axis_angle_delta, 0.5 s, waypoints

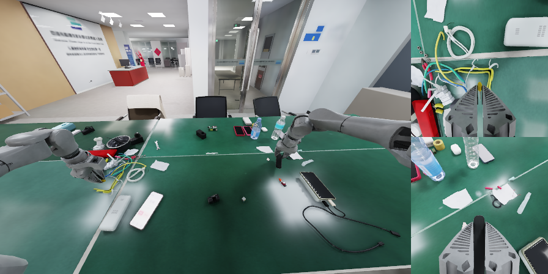R 627 -483 64, 32 -19 -93, -49 -87 1, 31. L 448 618 65, 14 11 -99, -99 -1 -14, 12. Base. Camera 51 27 646, 81 0 -59, -1 -100 -1

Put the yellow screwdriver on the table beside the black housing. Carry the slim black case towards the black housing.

right position: 0.4 0.2 0.7; rotation: 0.54 -0.84 -0.08 0.7; gripper: 2.7
left position: 2.0 -19.4 0.0; rotation: -0.15 0.07 -0.99 30.2; gripper: 0.7
base: 0.0 0.0 0.0
